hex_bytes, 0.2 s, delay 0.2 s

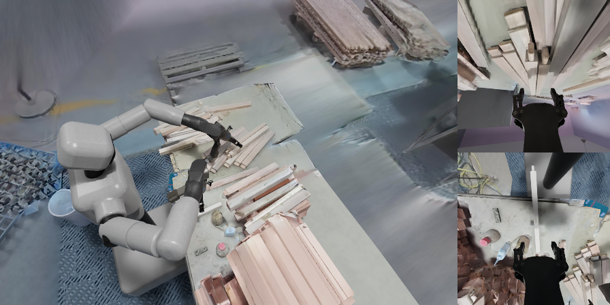R -153 1087 463, -12 99 -5, -40 0 92, 72. L 38 1129 866, 42 83 37, -66 0 75, 71. Camera 1238, -1 82 57, 100 1 0

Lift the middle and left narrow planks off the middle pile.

80080080080080080001983180F8D77F57D9800001
